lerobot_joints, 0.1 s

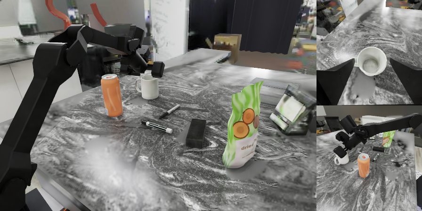R joints 19 136 118 -23 0 0, 610 207 109, 72 24 -65, 32 -95 0, 86. Camera 27 -372 373, 66 60 -45, 66 -75 -3
{"j1.pos": 18.8, "j2.pos": 136.4, "j3.pos": 118.3, "j4.pos": -22.7, "j5.pos": 0.0, "j6.pos": -0.1, "grip.pos": 100}

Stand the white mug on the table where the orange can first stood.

{"j1.pos": 18.6, "j2.pos": 139.4, "j3.pos": 121.3, "j4.pos": -22.6, "j5.pos": -0.3, "j6.pos": -0.3, "grip.pos": 100}
